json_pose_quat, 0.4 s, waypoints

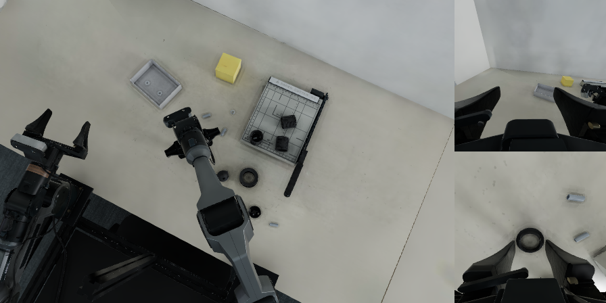R 291 31 21, 1 1 -100, 76 -65 0, 55. L 183 320 206, 98 12 -15, 13 -99 2, 99. Camera 130 -156 1101, 17 8 -98, 43 -90 0
{"right": {"position": [0.291, 0.031, 0.021], "rotation": [0.002, -0.907, -0.420, -0.008], "gripper": 0.055}, "left": {"position": [0.183, 0.320, 0.206], "rotation": [0.035, -0.756, -0.055, -0.652], "gripper": 0.099}}

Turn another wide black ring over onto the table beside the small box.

{"right": {"position": [0.300, -0.005, 0.063], "rotation": [0.072, -0.887, -0.452, -0.051], "gripper": 0.069}}
